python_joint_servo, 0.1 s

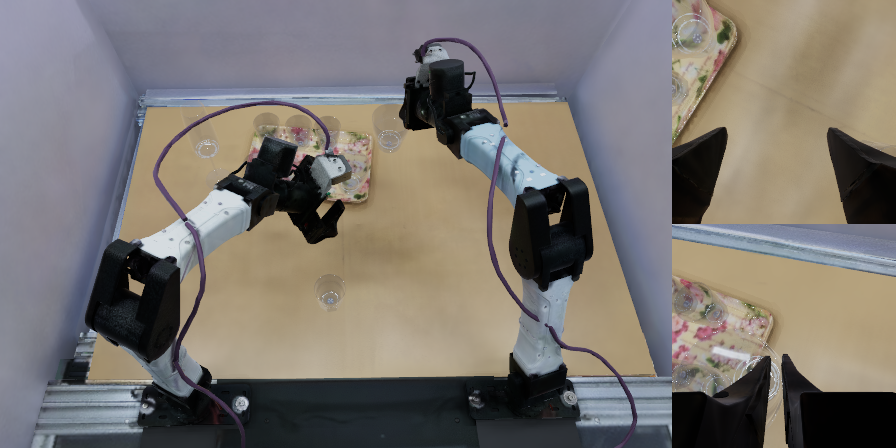R joints 17 117 99 -10 -3 8, 562 -117 182, 82 31 -49, 27 -95 -15, 10. L joints -27 94 67 -21 28 27, 341 58 131, 31 -69 -66, -90 -43 3, 83. Camera -160 36 972, 49 0 -87, -2 -100 -1
right.servo_j([0.295, 2.050, 1.725, -0.166, -0.057, 0.133])
right.gripper.move(0.010)
left.servo_j([-0.476, 1.641, 1.173, -0.370, 0.488, 0.463])
left.gripper.move(0.083)

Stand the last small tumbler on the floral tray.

right.servo_j([0.335, 2.143, 1.934, -0.270, -0.026, 0.155])
right.gripper.move(0.000)
left.servo_j([-0.582, 1.462, 1.007, -0.289, 0.301, 0.278])
